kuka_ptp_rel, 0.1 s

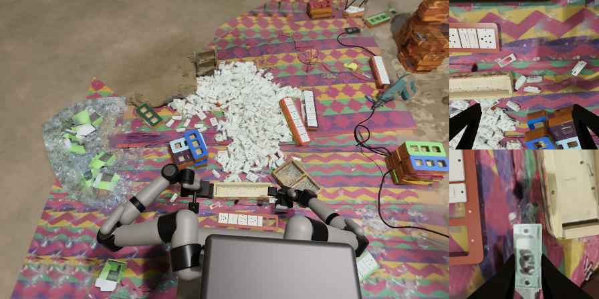R joints -19 58 -48 -97 -4 12 -46, 376 -203 72, 4 40 -92, 100 -7 1, 23. L joints -3 73 -6 -142 -24 -51 -92, 305 180 277, 1 -1 -100, 1 100 -1, 89. Camera -125 40 1434, 50 3 -86, 6 -100 0

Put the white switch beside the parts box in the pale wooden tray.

R: PTP_REL {A1 -1.77, A2 -4.18, A3 -0.04, A4 2.65, A5 -2.31, A6 0.54, A7 -2.81}
R: GRIP(12.2)
